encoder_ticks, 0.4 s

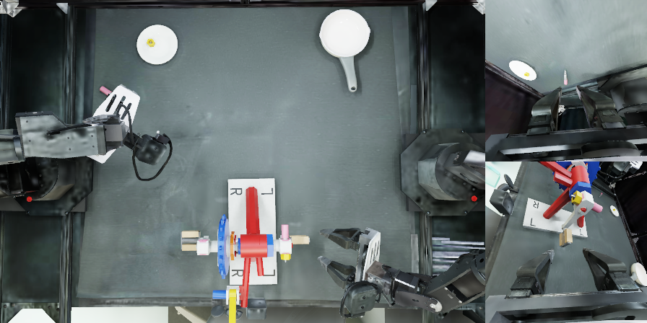R joints 57 -2 48 -72 57 95, -160 -168 102, 27 77 -58, 90 1 43, 60. L joints 11 -15 43 23 70 32, 127 278 109, 34 19 -92, -82 53 -20, 30. Camera -21 -3 832, 6 1 -100, 0 -100 -1
2698,2026,2593,1232,2698,3133,60,2177,1875,2538,2307,2843,2408,30

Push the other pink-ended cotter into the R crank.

2698,2026,2593,1232,2698,3133,62,2283,1960,2551,2340,2814,2486,29
